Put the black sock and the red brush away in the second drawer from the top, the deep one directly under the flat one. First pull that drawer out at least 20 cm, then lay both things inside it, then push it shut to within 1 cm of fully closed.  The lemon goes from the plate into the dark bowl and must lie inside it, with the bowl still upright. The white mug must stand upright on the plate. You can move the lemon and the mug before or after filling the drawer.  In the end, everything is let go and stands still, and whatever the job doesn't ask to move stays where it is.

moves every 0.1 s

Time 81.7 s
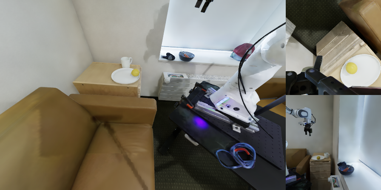C546 R569502401483598495429484432090e661443316

R496511503499501503460
R492521507497503507460
R487534511495505511460
R484543513494506513460
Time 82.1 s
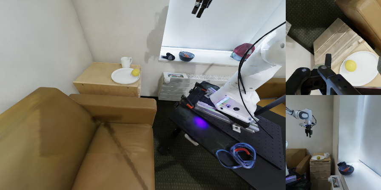C546 R567507403478597493427479435063e661443317

R483547514494505515460
R482548513494505515470
R482547512494505516479
R482546512494505516489
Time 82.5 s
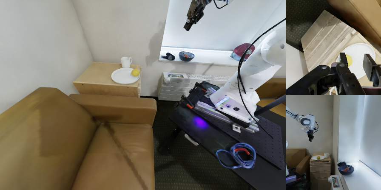C546 R562521408464593489427464442029e660441322

R482545512495505515500
R482545513495505515500
R482545513495505515500
R482545514495506515500
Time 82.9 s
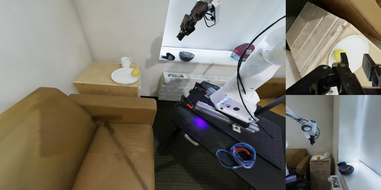C546 R557534411450585486430450449028e657439330

R483546515495506515500
R483546516495506514500
R483547517496506513500
R484547518496506513500
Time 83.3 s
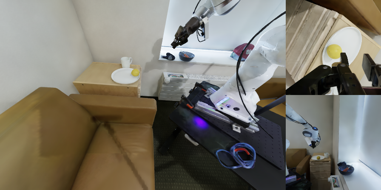C546 R552546415436575484436436457028e651436342

R484548519497506512500
R484548522497506512500
R483547525497506512500
R482547525497505512500
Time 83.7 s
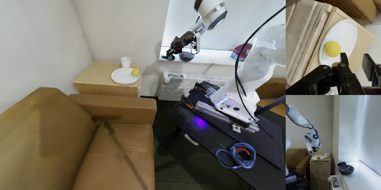C546 R548559417424563485444424467028e636436354

R482548527497504512500
R482549527497504511500
R482551527497505511500
R482552527497505512500
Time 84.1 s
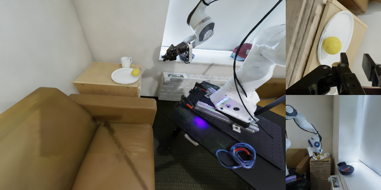C546 R542571422415552486453416474028e613441364

R483553526497505512500
R484553525497505513500
R483553524496505513500
R483552523496506514500
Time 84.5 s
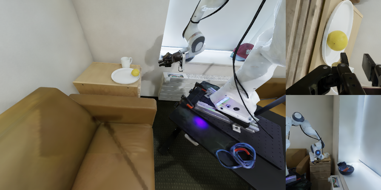C546 R538585427409540489463409482028e594454377

R482551523496506514500
R482550522496506514500
R482549522496506515500
R482547522496506515500
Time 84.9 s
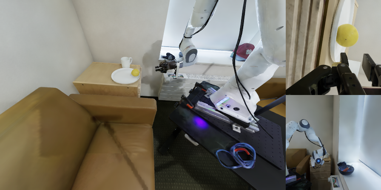C546 R533599432404527493474404489028e585471389

R482547522496506515500
R482546522496506516500
R480545521496506516500
R478545520496506516500
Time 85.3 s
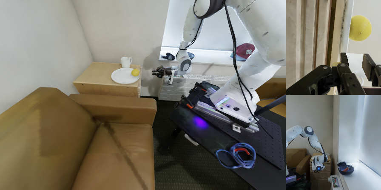C546 R528612436401513498487401496028e583490400

R475544518496506515500
R473543517497506513500
R471540515498504510500
R472534513499502507500
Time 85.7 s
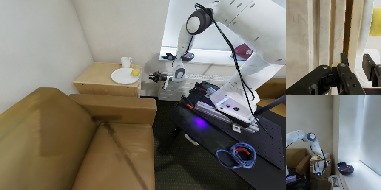C546 R521625439400503502497400500028e583507405

R476526512500501505500
R479520512500501503500
R482517511
R484515510
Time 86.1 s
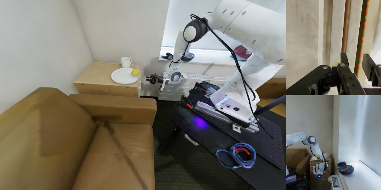C546 R515631440400500501500400498028e583516405

R486513509
R490510508498502500500
R492509507498502500500
R492509507498502500500
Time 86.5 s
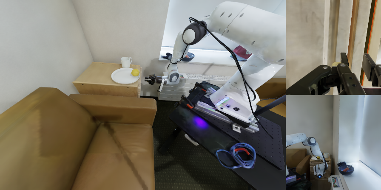C546 R512633441400500501500400498028e583519405

R492509506498502500500
R491509506498502499500
R493508506498502499500
R494506506498502499500
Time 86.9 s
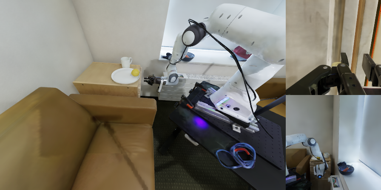C546 R510635441400500501500400498028e582521405

R495505505498502500500
R496504505497502500500
R497503505497502499500
R498503505498502499500
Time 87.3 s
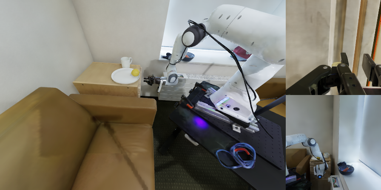C546 R509636441400499501501400498028e582521405

R499502505498502499500
R499502505498502499500
R499502504
R499501502
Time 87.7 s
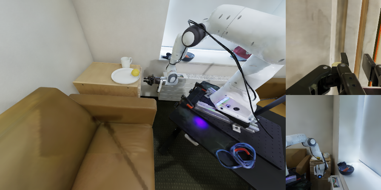C546 R509636442400500503500400500028e582521405

hold
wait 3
R496499501
R490499501
R485499501
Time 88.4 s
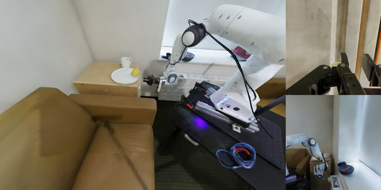C546 R508636443400500503500400500028e582522405

R482499500
R484499500
R487500499
R491501499
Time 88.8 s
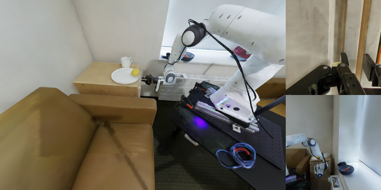C546 R503635443400500504500400500028e582522404

R493502498
R495502497
R495502497
R495503497
R495503497
R494504497
R494505497
R494506497
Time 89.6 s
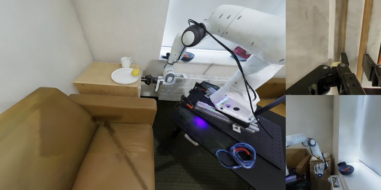C546 R503636444400500504500400501029e582522404

R493507497
R494508496
R493508496
R492508496
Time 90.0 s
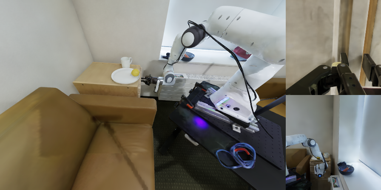C546 R502637444400500504500400501029e582523404

R493508497
R493508497
R494508497
R494510497
R494511497
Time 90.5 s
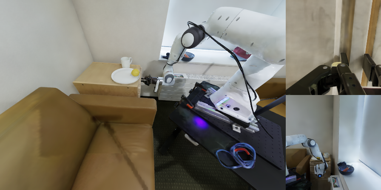C546 R502638443400500504500400501029e582524404

R495511497501499500472
R496511497501499500472
R495513497501499499475
R495515497501499498479
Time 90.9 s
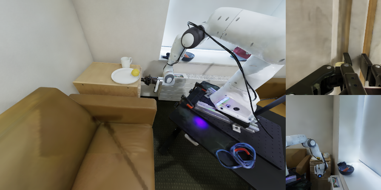C546 R502637443400498504502400501021e582524404

R495515497501499498479
R495515497501499498479
R495515497
R495515497
R495515497
R495515497
R495515497
R496515497
R497515497
R498515497
R500500500500500500490
hold
R501499499
R501499499
R502498498
R502498498
R502498498
R502498498
R502498498
R502498498
R502498498
R502498498
R502498498
R502498498
R502498498
R502498498
R502498498
R502498498
R502498498
R502498498
R502498498
R501498498
R501498498
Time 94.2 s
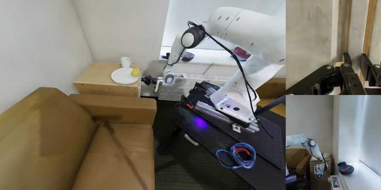C546 R502637443400498505502400501021e582524404

R500498498
R499498498
R499498499
R499498499
R506498498
R514498498
R528498498
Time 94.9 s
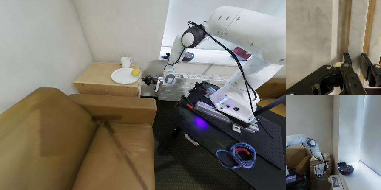C546 R504637443400499505501400501021e582523405

R539498497
R548498497
R553498497
R554498497
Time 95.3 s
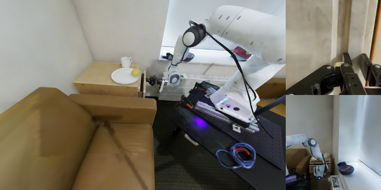C546 R516637443400499505501400501021e585522407

R553498497501498500490
R552498497
R551498497
R550499497
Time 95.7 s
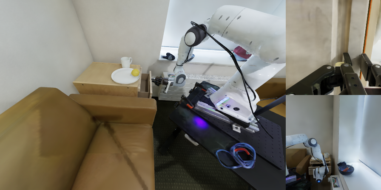C546 R532637443400499505501400501021e590522410

R550499497
R551499497
R551499497501497500490
R537499497501497500490
